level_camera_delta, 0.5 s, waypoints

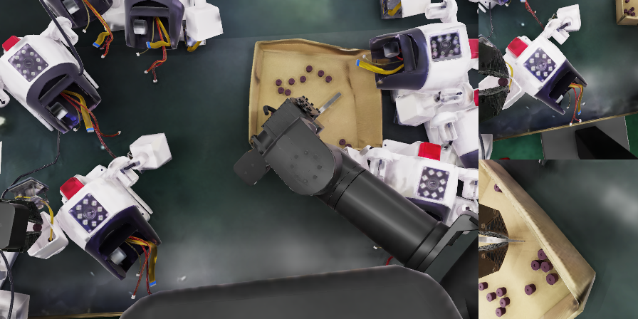R 143 955 251, 30 91 28, -69 0 72, 6. L -306 726 27, 25 97 -2, -9 1 -100, 11. Camera 979, 0 98 18, 100 0 0

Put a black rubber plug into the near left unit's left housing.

R499500501500501500518 L489503495499502501495
